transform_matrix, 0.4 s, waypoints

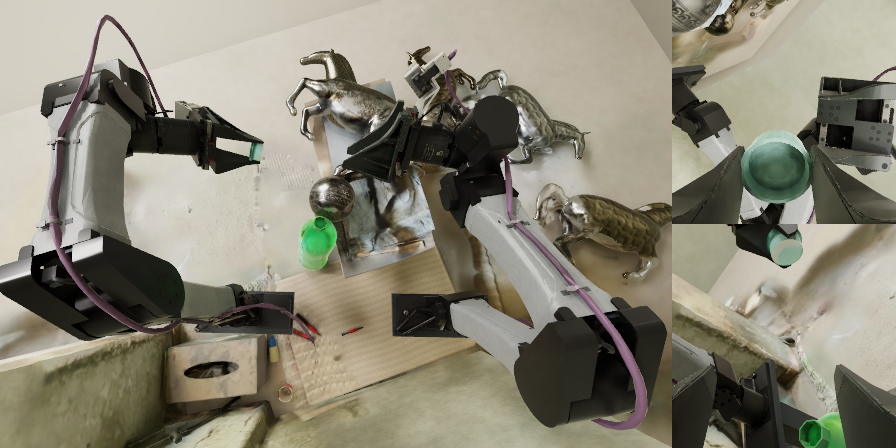R 279 -8 515, 18 98 0, 69 -13 -71, 63. L 297 170 489, 22 -78 -59, 73 -27 63, 34. Camera 73 10 962, 19 2 -98, 2 -100 -1
right matrix: 0.699 0.692 0.179 0.279 -0.127 -0.127 0.984 -0.008 0.704 -0.711 -0.001 0.515; gripper: 0.063
left matrix: 0.650 0.727 0.220 0.297 0.568 -0.273 -0.776 0.170 -0.504 0.630 -0.591 0.489; gripper: 0.034

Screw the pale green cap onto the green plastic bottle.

right matrix: 0.706 0.685 0.180 0.279 -0.127 -0.127 0.984 -0.008 0.696 -0.718 -0.003 0.513; gripper: 0.062
left matrix: 0.658 0.723 0.213 0.298 0.466 -0.169 -0.868 0.110 -0.592 0.670 -0.448 0.509; gripper: 0.000
